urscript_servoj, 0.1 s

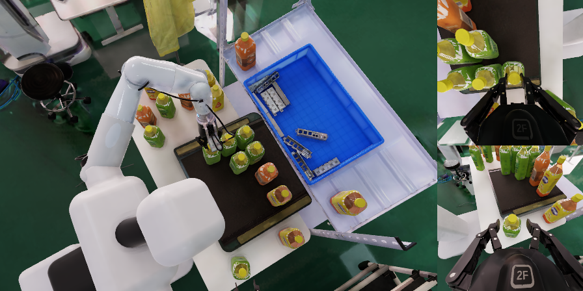R joints 95 -16 -159 37 -156 93 116, 224 -338 253, 23 73 -64, 95 -31 0, 65. L joints -133 49 136 -76 50 59 -11, 360 235 244, -3 -26 -97, -100 10 0, 31. Camera 235 -75 1446, 13 24 -96, 89 -46 0
servoj([1.6561, -0.2769, -2.7767, 0.6394, -2.7290, 1.6199, 2.0328]) # right
rq_move(80) # right
servoj([-2.3242, 0.8634, 2.3764, -1.3199, 0.8666, 1.0295, -0.1943]) # left
rq_move(170) # left

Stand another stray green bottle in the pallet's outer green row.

servoj([1.6571, -0.2775, -2.7764, 0.6396, -2.7285, 1.6198, 2.0319]) # right
rq_move(78) # right
servoj([-2.3252, 0.8610, 2.3760, -1.3229, 0.8668, 1.0276, -0.1935]) # left
rq_move(255) # left
